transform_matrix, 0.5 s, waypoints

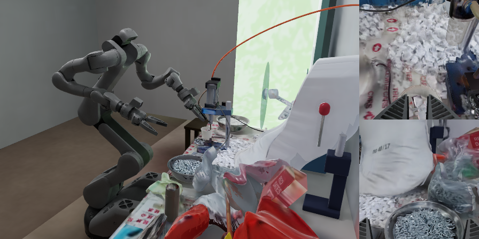R 338 -257 238, 93 0 -37, 0 -100 -1, 119. L 441 215 150, 70 -8 -71, -11 -99 1, 23. Camera 989 -1727 877, -33 88 -34, 94 35 0
right matrix: 0.374 0.001 0.927 0.338 -0.004 -1.000 0.003 -0.257 0.927 -0.005 -0.374 0.238; gripper: 0.119
left matrix: 0.710 -0.111 0.695 0.441 -0.074 -0.994 -0.082 0.215 0.700 0.007 -0.714 0.150; gripper: 0.023

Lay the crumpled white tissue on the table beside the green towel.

left matrix: 0.683 -0.113 0.722 0.406 -0.070 -0.994 -0.089 0.216 0.727 0.010 -0.686 0.181
